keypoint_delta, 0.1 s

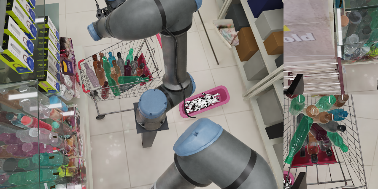R -141 966 773, -5 99 15, -29 -16 94, 88. L -250 578 -340, -48 88 -6, -10 2 99, 88. Camera 1015, 0 94 35, 100 0 0

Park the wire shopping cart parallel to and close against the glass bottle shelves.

R611571526514495487509509487
